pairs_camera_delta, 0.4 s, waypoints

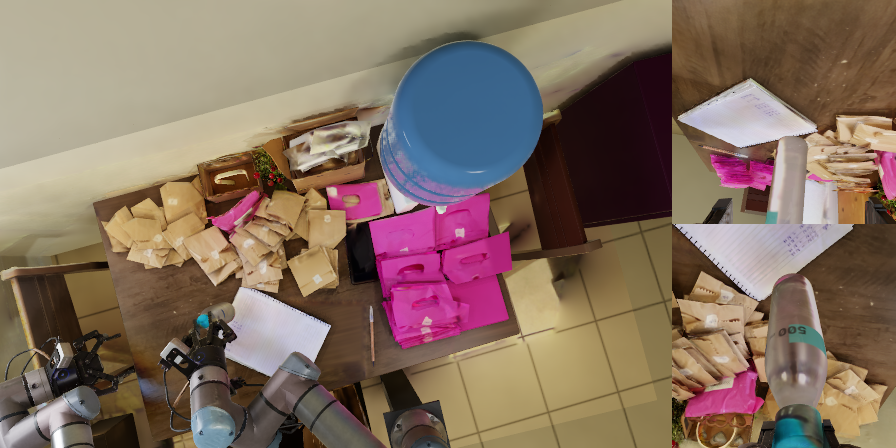R -303 223 1235, -26 -52 81, -91 42 -2, 33. L -507 312 1309, 83 -28 49, -41 -89 18, 88. Camera 1534, -1 -7 -100

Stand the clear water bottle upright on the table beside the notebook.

R: position x=-68 y=+57 z=+34 rotation rx=+0.2 ry=-1.1 rz=-8.4 grip=-33 | L: position x=+34 y=-13 z=+71 rotation rx=+8.3 ry=+7.8 rz=+18.8
